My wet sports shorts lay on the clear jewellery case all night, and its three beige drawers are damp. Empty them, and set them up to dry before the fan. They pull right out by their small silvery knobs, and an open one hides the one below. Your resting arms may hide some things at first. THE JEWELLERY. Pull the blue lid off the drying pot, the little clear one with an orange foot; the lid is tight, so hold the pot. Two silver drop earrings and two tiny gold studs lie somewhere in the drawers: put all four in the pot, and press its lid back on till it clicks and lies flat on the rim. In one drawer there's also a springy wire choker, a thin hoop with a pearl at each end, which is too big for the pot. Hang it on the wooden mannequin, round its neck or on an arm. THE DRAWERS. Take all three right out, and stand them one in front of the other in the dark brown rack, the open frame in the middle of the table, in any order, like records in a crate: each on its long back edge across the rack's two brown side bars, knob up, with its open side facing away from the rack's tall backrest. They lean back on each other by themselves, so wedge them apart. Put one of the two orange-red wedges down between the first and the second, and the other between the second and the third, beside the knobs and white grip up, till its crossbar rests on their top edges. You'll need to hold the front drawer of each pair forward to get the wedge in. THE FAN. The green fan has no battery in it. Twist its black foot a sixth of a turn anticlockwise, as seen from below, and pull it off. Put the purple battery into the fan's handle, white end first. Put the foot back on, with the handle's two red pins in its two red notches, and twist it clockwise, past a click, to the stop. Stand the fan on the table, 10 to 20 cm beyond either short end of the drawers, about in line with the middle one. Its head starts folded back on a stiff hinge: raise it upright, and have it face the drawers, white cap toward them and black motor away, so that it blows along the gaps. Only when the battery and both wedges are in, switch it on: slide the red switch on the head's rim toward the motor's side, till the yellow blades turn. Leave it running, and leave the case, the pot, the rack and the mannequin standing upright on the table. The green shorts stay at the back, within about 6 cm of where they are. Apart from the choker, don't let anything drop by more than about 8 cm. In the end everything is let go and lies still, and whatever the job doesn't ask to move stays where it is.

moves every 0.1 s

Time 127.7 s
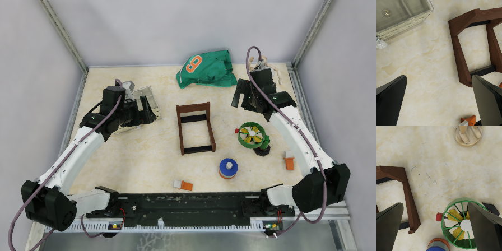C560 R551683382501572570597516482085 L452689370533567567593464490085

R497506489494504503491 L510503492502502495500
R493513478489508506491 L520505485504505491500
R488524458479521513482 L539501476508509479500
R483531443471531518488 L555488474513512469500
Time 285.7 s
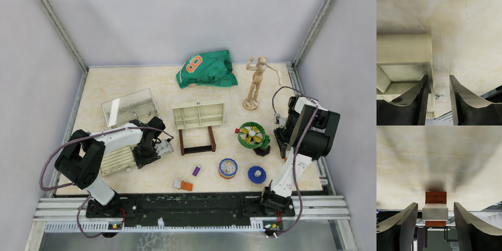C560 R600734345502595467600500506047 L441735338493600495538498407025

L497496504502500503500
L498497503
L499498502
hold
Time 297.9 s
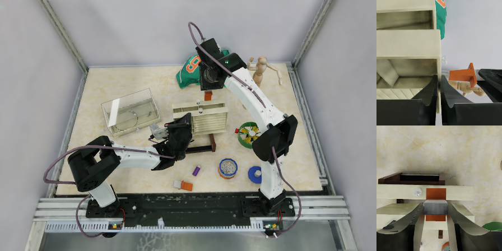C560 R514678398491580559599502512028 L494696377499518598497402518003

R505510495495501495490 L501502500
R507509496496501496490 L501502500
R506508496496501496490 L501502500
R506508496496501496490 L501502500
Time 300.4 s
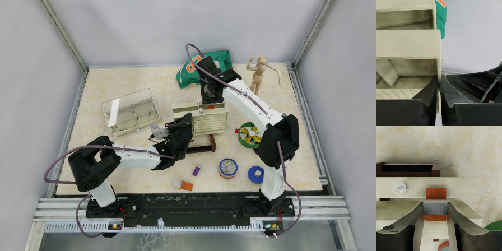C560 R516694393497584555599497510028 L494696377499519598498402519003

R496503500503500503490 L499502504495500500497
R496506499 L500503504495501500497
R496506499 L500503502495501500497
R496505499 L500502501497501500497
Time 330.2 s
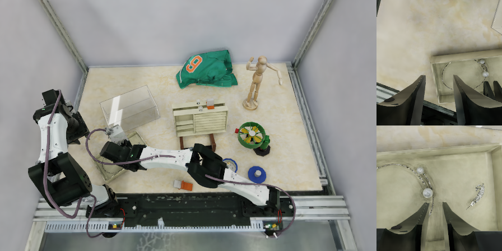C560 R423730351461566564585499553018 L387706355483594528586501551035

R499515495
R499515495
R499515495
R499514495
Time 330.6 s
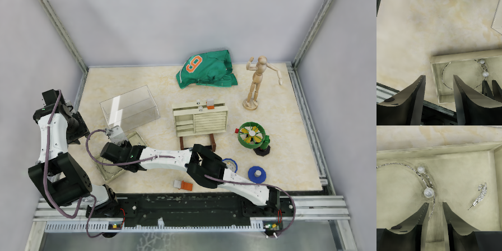C560 R423731351461566564585499553018 L387706355483594528586501551035

R500511497
R500505499
hold
R501499502
R501499502
R501499502
R501499502
R501499502
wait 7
R500501501
R500502501
R500502501
R500502501
R500502501
R500502501
R500502501
R500502501
R500502501
R500502501
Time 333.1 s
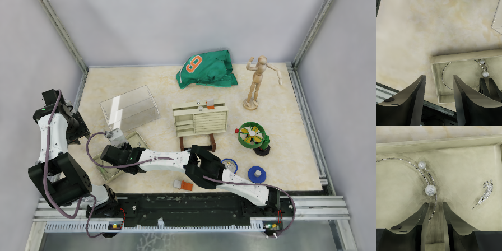C560 R423734350461566564585499553018 L387706355483594528586501551035

R501502500
R501502500
R501502500
R501502500
R501502500
R501502499
R501502499
R501502499
R501502499
R501502499
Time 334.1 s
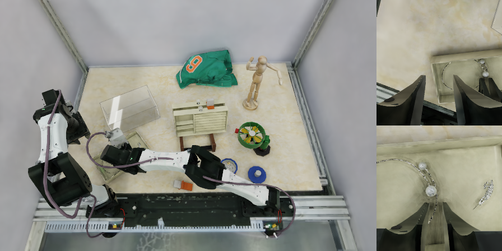C560 R423734350461566564585499552018 L387706355483594528586501551035

R501502499
R501502500
R501502500
R501502500
R501502499
R501502499
R501502499
R501502499500500499482
R501502499500500499482
R501502500500500499490
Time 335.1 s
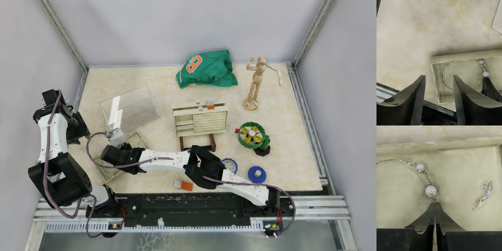C560 R423734350461566565585499552001 L387706355483594528586501551035

R501502499
R501502499
hold
R501502499
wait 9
R501494499
R501487499
R503482498
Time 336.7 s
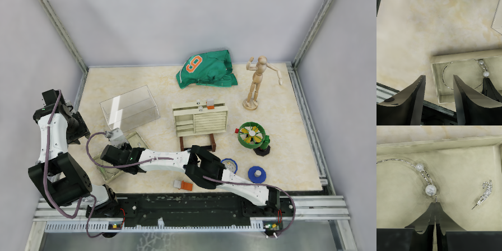C560 R423734350462566564585498552001 L387706355483594528586501551035

R504476497499500498500
R504466497
R505456497
R502443498501500504500
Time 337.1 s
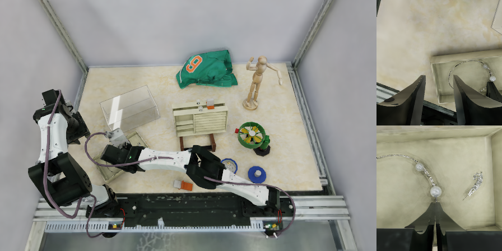C560 R427734349468571563585492553001 L387706355483594528586501551035

R501429498501500506500
R496428499502500508500
R492420500503500512500
R491429500503500513500
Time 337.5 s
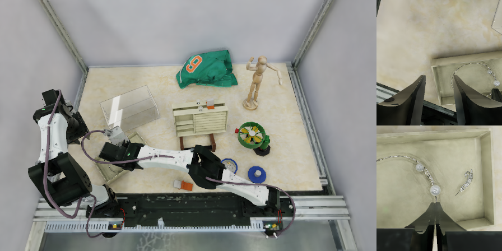C560 R429729349471573562584489553001 L387706355483594528586501551035

R489422500503500515500
R488425500504500515500
R486428501504500516500
R488437500503500515500
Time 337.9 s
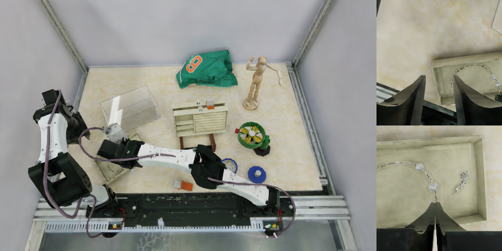C560 R429724349470572562584489553001 L387706355483594528586501551035

R488442500503500514500
R488442500503500514500
R487442500503500515500
R487445500503500514500
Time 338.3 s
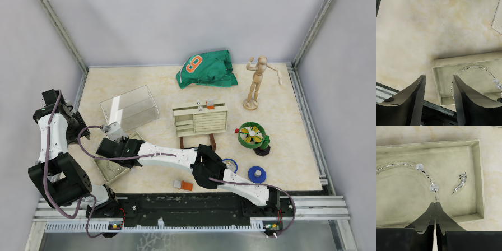C560 R429719349468571563585491553001 L387706355483594528586501551035

R490454500503500512500
R491469499502500509500
R495489498501500504500
R497504498
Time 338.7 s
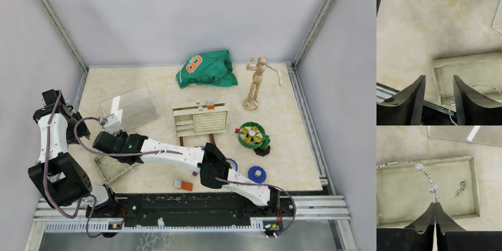C560 R426707349461566564585499553001 L387706355483594528586501551035

R499510499
R499510501
R500510501
R500510501
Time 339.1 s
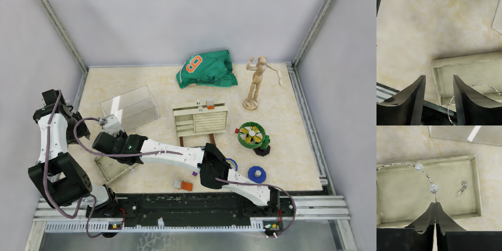C560 R426707348461566564585499553001 L387706355483594528586501551035

R500510502
R500510501
R501510501
R501509501
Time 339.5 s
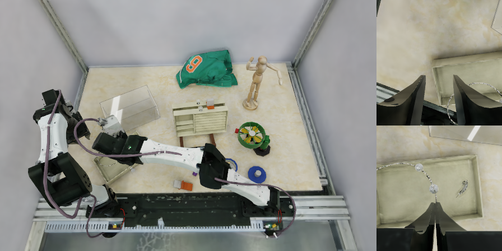C560 R426708348461566564585499553001 L387706355483594528586501551035

R501505501
R501502501
hold
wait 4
R510494506501503500500
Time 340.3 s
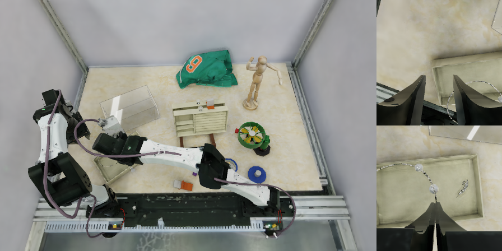C560 R426709348461566564585499553001 L387706355483594528586501551035

R520487511501506501500
R538473521502512503500
R552449531504518507500
R558423539506521513500
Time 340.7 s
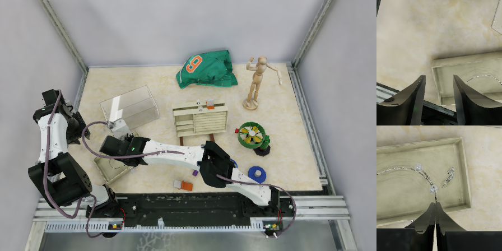C560 R436712350471569566588494546001 L387706355483594528586501551035

R560412544508522516500
R562419542508520515500
R563432537507518512500
R563442534507517511500
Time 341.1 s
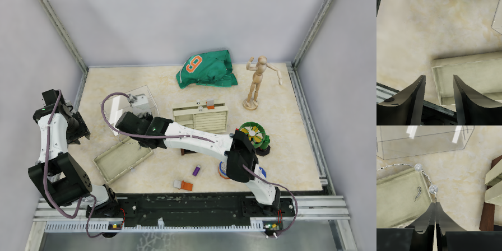C560 R453691363476561575596503528001 L387706355483594528586501551035

R562445533507516512500
R563443533508515514500 L509503508504505502500
R563439534509515516500 L517507515507511503500
R562436534511515518500 L535513524512519505495
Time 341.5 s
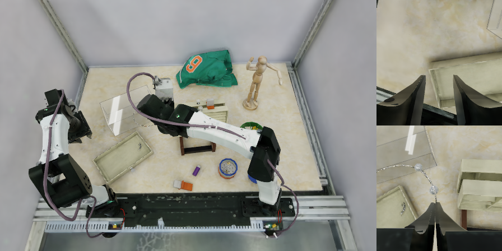C560 R471678373481554582598512515001 L389706357483593532589500546034

R562436533512514518500 L549519529515525506495
R561440532512513518500 L558521527517525507493
R561442532513513518500 L560519524519522507500
R560444531513512518500 L558516518520512507500
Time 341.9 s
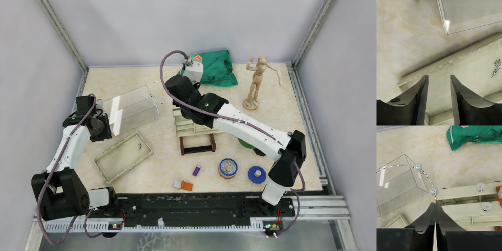C560 R490662384487542590596528501001 L410713362491588547598500518027

R559445529513511517500 L555513514522503507500
R558447527512509516500 L557514510523500504500
R557448525512508516500 L558516506522501501500
R557451523511507513500 L548517502518502499500
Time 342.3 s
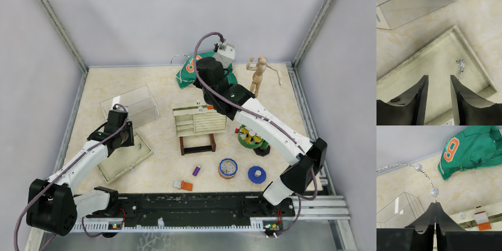C560 R510648395496530595590542490001 L431720360495578562600502505027

R556454521511506511500 L538516500514502498500
R557456521510504508500 L519508503510499498500
R557455520510503506500 L506502506508496499500
R560457518507501500500 L499498507506495499500
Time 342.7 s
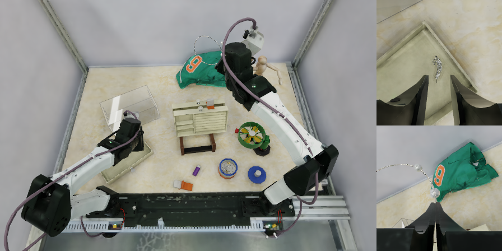C560 R530641404506525597585549482001 L439722360499574567600500502027

R560457515505498495500 L497500505504496500500
R562466512500495486500 L498502503503497500500
R562483511494492479500 L498502502502498500500
R561504509487489471500 L498502501
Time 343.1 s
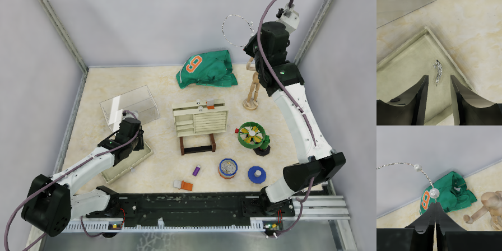C560 R553628410513520597588543479001 L438722361497572569600500504027

R560518508481486467500 L498502500
R561523503478486467500
R563520499479487469500
R552515496483490476500
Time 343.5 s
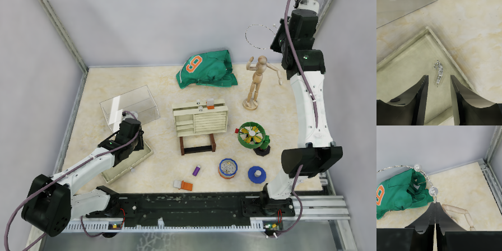C560 R576634414518533593596513477001 L438723361497572570600500504027

R542510495486492483500
R520505495491493490500
R505502495495493494500
R496501494497493497500
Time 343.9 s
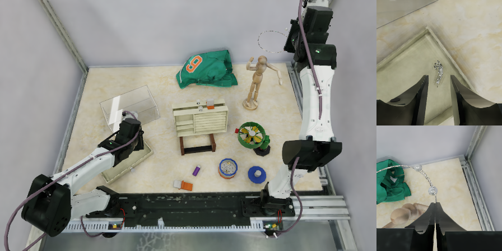C560 R586636415520540590597502478001 L438723361497572570600500504027

R495498494499494498500
R496497495499495499500
R496497495499495499500
R497496495500496499500
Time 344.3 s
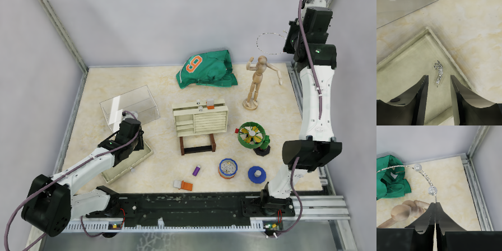C560 R585638414517541589598500481001 L438722361497572570600500504027

R497494496501497499500
R498493497
R500493497
R500493497
